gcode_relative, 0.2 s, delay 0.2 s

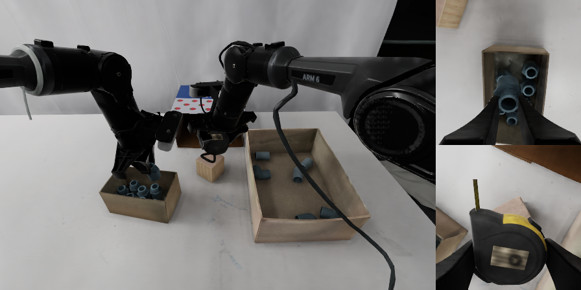R 405 -17 140, 23 25 -94, 45 -88 -13, 68. L 318 133 140, 11 -6 -99, -99 12 -12, 18. Camera -33 -29 482, 77 1 -63, 1 -100 -1

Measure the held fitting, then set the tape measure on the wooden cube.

T1 G91 G1 X9.8 Y8.3 Z-17.5 A-2.7 B1.2 C-0.4 S26.3
T2 G91 G1 X1.0 Y0.6 Z0.6 A0.2 B-0.3 C-0.2 S0.0
